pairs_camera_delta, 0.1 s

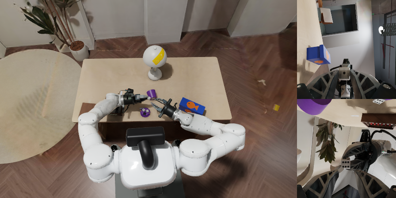R 39 15 1227, -82 -50 28, -56 80 -23, 33. L -9 -4 1240, 99 -9 -7, -10 -34 -94, 17. Camera 1251, 0 -47 -88

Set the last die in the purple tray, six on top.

R: position x=-3 y=-2 z=+0 rotation rx=+0.2 ry=-0.1 rz=-0.1 grip=+1 | L: position x=-1 y=-2 z=-1 rotation rx=-0.3 ry=+0.2 rz=-0.3 grip=-15
